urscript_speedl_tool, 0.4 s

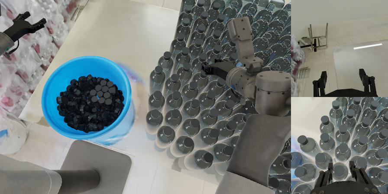R 203 519 316, -15 69 70, 98 0 21, 36. L -442 568 556, 42 21 88, 90 0 -43, 72. Camera 799, -1 93 36, 100 1 0

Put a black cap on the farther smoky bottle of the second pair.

speedl(in_tool([0.026, -0.143, 0.027, 0.32, -0.04, -0.32]), a=5) # right
rq_move(128) # right
speedl(in_tool([0.000, 0.000, 0.000, 0.00, 0.00, 0.00]), a=5) # left
rq_move(0) # left
